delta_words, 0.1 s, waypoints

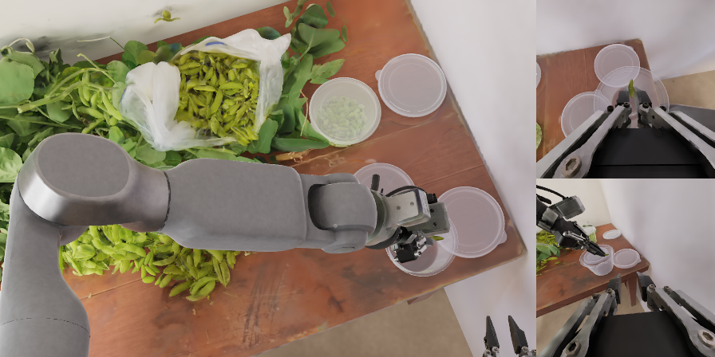R 343 1168 136, -2 49 87, 100 0 2, 30. L 259 1216 275, 58 81 8, 14 0 -99, 10. Camera 1284, 0 96 29, 100 0 0

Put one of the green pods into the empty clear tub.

R near 1 tipaway 0 close 1 L down 32 away 1 tipaway 0 close 4
